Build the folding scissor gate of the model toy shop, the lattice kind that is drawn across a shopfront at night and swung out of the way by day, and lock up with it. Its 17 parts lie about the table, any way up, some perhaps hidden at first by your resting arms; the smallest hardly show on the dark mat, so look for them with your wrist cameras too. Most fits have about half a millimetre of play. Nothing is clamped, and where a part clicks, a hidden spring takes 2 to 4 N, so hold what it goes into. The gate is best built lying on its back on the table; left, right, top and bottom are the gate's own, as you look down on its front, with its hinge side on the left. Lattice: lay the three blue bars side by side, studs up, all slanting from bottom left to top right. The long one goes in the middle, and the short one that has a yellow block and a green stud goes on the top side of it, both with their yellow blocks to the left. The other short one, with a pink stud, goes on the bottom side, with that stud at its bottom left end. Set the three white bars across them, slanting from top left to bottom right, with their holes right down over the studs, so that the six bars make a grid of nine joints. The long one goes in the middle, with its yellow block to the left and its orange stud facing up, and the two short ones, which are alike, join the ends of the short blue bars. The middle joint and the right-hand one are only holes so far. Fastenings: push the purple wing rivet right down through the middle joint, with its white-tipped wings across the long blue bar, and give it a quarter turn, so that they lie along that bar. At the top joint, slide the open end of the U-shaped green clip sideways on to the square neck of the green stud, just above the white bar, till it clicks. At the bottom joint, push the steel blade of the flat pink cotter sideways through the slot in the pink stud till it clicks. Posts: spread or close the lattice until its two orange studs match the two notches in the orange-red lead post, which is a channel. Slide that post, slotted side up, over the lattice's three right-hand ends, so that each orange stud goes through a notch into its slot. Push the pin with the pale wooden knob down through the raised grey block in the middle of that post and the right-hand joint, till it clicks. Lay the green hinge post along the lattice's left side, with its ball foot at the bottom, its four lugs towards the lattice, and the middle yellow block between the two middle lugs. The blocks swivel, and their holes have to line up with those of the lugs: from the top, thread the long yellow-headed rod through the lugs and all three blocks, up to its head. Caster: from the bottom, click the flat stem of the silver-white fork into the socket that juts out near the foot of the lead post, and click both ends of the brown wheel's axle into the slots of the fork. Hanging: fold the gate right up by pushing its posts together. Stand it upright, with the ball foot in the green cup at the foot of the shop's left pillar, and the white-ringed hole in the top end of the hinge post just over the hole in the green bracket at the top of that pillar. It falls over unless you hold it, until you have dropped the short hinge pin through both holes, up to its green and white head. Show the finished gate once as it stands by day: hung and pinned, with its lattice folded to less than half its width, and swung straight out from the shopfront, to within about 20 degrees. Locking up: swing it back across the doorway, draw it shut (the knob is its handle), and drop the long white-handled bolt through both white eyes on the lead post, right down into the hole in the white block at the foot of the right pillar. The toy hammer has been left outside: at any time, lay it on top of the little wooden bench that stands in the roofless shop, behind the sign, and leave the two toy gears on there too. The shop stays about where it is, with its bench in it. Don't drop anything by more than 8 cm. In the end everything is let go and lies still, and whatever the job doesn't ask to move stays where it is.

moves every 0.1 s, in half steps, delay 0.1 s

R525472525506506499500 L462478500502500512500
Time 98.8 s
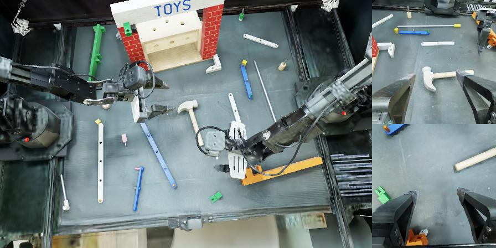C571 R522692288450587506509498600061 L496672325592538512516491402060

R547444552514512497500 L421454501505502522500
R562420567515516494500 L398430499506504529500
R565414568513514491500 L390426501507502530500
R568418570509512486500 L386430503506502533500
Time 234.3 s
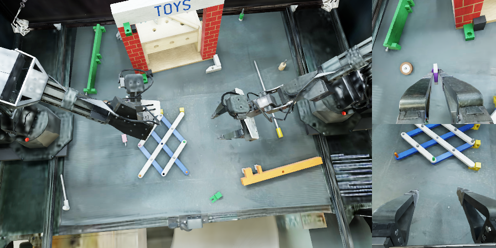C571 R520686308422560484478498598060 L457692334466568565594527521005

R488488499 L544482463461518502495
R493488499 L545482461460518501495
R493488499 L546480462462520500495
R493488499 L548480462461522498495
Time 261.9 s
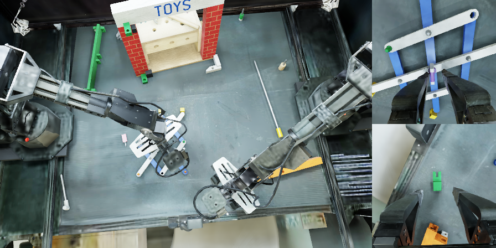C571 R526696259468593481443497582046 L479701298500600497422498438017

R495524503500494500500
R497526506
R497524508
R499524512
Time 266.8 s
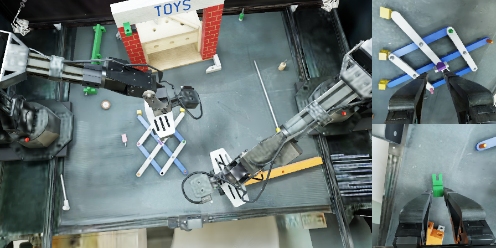C571 R522695268473596491467500595015 L486689303510598482542479412022

R469474532500544500490 L495514516492454506500
R471478531502544499490 L496512518492454506500
R471480531502544499490 L496512518490454507500
R469480532501544502490 L495512516490454507505
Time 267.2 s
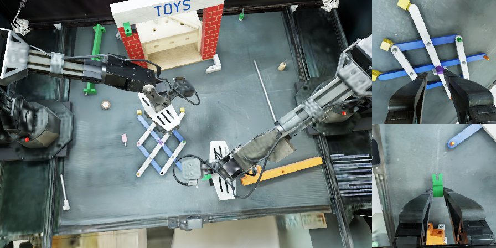C571 R518694274475597500495499600015 L487690306513597480566477428022

R469480532502542504490 L495512516491454509505
R470482534503542505490 L495512516491454509500
R470480534503544505490 L495512516490456507500
R472480533504544507490 L495512516490456507500
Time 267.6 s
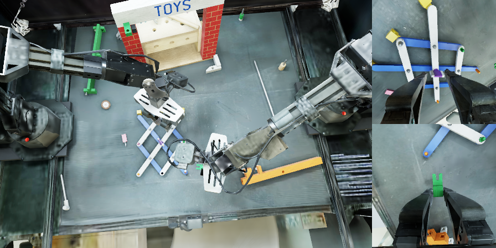C571 R515693281476597509523497597015 L488690308515596478584476451026

R469478532504544507490 L495512516491454509500
R471480531505542509490 L495512516491454509500
R472480533505542509490 L495510516490454507500
R472480533506544511490 L495510516490454507500
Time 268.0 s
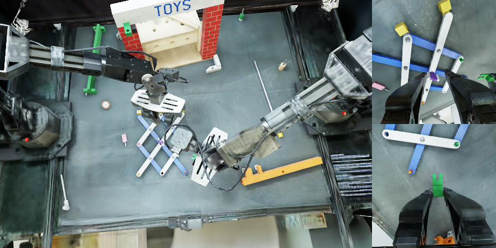C571 R511692287478596518548495587015 L489691310517596477595478478026

R470480534506544511490 L495510516490454507500
R471480531505542513490 L495510516489456510500
R473482530505542513490 L495510516489456510500
R477496521504530512490 L494512514489454510500
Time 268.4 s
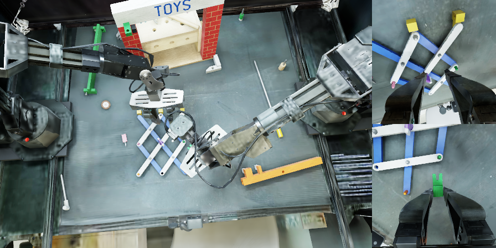C571 R508692294479594527571495571015 L489691312520595476598481506026

R482508516502518508490 L492514515489454510500
R486514507501506506490 L492512515489456508500
R489514501501502506490 L495510516489456508500
R493510499 L495510516489454508500
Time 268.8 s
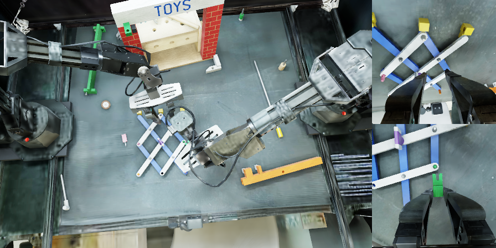C571 R506695296480593529576496565015 L490692315523594475593487534026

R496506500 L494512514487454509500
L493514513488456511500
R499494498 L493514513488456511500
R499492498 L490518512490470507500
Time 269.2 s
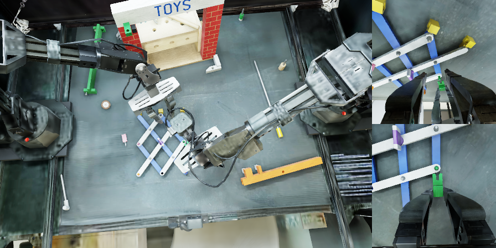C571 R506697296479593530576496565015 L490692317525593475580494559026

R499490498 L489524510494482505500
R497490499 L491520509497490504500
R497490499 L490524507498494505500
R498490496 L488528504498496505500
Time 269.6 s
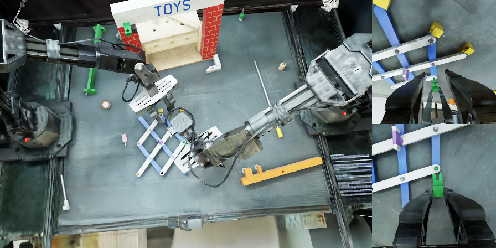C571 R506698296479593530576496565015 L491693318527593475576495565026

R499490498 L486530503498498505500
R498492496 L486532503498498505500
R500492496 L486528503497498508500
R499492498 L486526503497500508500
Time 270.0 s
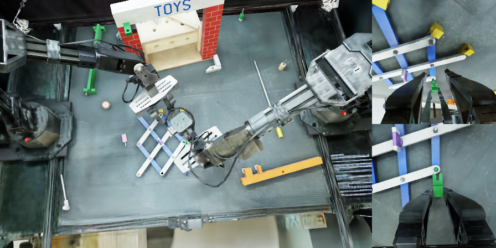C571 R506697296479593530576496565015 L491694318528593475575495566026

R499494498 L486524503497500508500
R501496497 L487524505499500507500
L488522504498500505500
L491516505
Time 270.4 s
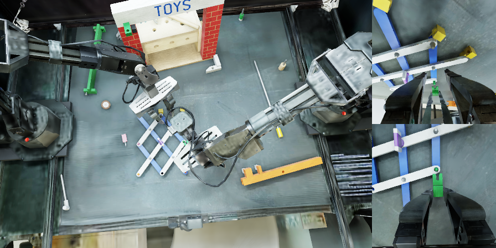C571 R505696296478593530576497565015 L490696318526593475575497566026

L492512502
L496506500
hold
hold
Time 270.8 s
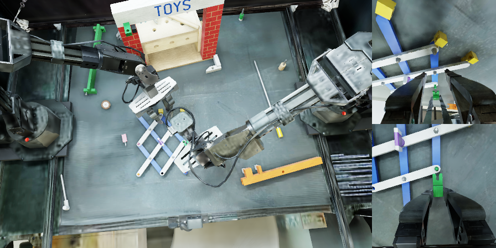C571 R506696296478593530576497565015 L489697318525593474575498566026

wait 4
L500512500
L500522500
L502524499
L501522497
